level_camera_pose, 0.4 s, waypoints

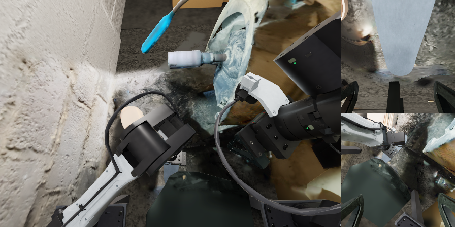R 169 297 78, -25 97 6, 78 17 60, 98. L 3 744 47, -3 96 -28, 100 1 -7, 98. Camera 870, 1 92 39, 100 -1 0
R542574269475597506578517560098 L501686262497596472600501493098

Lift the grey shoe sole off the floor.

R542574270474596507578517560098 L503706255498596473600500494098
